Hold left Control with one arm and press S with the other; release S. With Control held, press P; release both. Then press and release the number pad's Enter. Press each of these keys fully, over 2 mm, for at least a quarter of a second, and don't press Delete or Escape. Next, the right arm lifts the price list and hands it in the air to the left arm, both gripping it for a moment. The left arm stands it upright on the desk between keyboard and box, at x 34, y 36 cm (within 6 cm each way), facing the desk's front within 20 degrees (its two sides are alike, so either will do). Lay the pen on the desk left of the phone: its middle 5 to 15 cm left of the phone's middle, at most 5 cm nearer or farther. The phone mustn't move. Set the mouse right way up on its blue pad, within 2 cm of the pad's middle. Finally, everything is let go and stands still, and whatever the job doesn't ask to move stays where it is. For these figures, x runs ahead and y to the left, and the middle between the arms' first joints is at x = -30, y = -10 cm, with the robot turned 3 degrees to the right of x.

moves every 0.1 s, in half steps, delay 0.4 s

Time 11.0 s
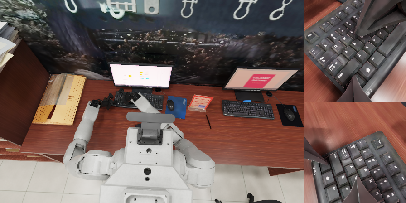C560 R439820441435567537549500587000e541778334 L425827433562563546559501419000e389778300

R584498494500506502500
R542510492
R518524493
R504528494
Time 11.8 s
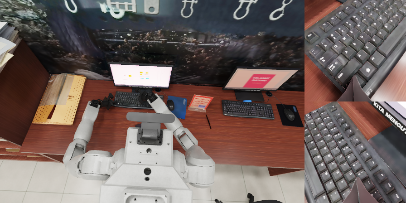C560 R474819442441567545559499580000e564784326 L425827433562563546559501419000e389778300

R492492496
R492494496
R492494496
R494494498
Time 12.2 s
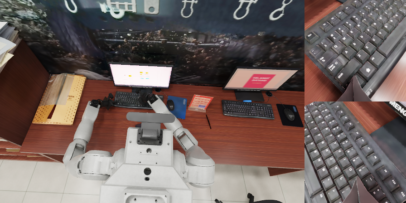C560 R474823442441567544559499580000e563785325 L425827433562563546559501419000e389778300

R496496498
R496496498
R496498498
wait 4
R500504500
R500510500
R500514498
R502518498
R504518500
R504518500
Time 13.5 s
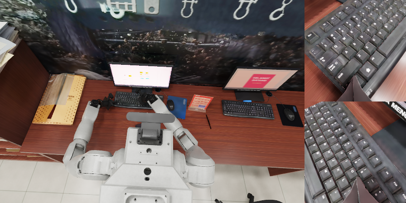C560 R473822442439566544559500581000e563785325 L425827433562563546559501419000e389778300

R502516500
R502514498
R502514498
R502514500
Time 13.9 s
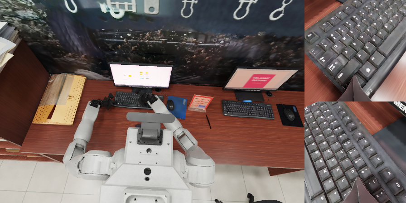C560 R473824442439566544559500581000e563785325 L425827433562563546559501419000e389778300

R504516500
R504516500
R504516498
R504518498
